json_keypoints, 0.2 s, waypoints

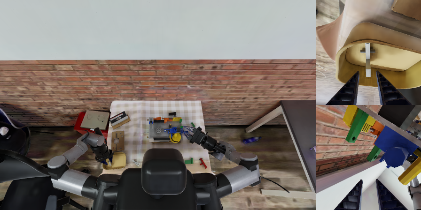R 369 -178 250, 54 84 7, -69 49 -53, 26. L 173 353 47, -36 -15 -92, 40 -92 0, 32. Camera 25 -4 1296, 45 0 -89, -1 -100 0
{"right": {"points": [304.0, -278.7, 241.3, 385.0, -189.7, 262.1, 353.4, -167.1, 237.8]}, "left": {"points": [217.0, 371.9, 157.6, 183.5, 329.7, 47.3, 162.9, 377.1, 47.5]}}

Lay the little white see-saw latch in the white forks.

{"right": {"points": [303.8, -278.6, 241.5, 385.2, -189.9, 262.4, 352.9, -166.7, 237.6]}, "left": {"points": [215.8, 370.4, 152.6, 182.5, 327.7, 42.3, 161.6, 375.5, 42.5]}}
